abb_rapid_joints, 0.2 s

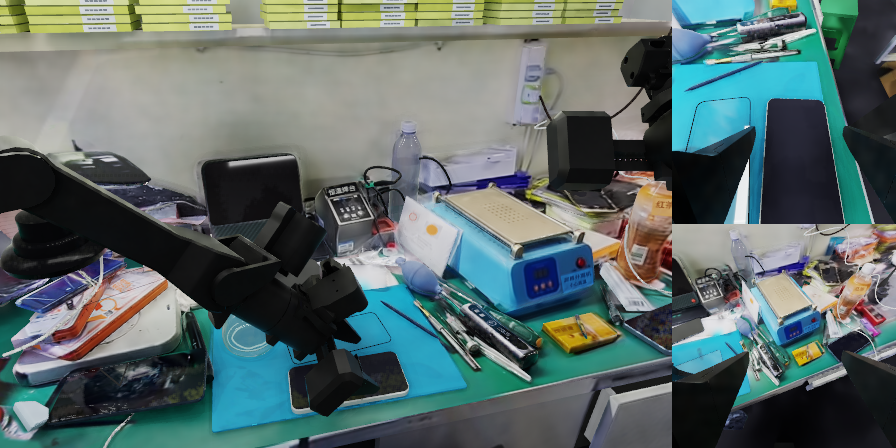R joints 0 70 75 -45 0 -1, 351 -309 293, 76 0 -65, 1 -100 2, 86. L joints -40 119 70 -1 22 23, 346 -63 39, 23 -68 -70, -95 -32 0, 82. Camera -71 -80 453, 88 10 -46, 12 -99 0
T_ROB_R: MoveAbsJ [0.4,70.0,74.8,-45.2,0.5,-0.8], vmax, fine, tool0;
T_ROB_R: g_MoveTo 85.6;
T_ROB_L: MoveAbsJ [-39.9,118.5,70.5,-0.7,21.8,23.1], vmax, fine, tool0;
T_ROB_L: g_MoveTo 81.5;

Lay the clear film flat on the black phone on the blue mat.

T_ROB_R: g_MoveTo 86.0;
T_ROB_L: MoveAbsJ [-39.9,117.3,71.3,-2.6,21.9,23.0], vmax, fine, tool0;
T_ROB_L: g_MoveTo 82.6;
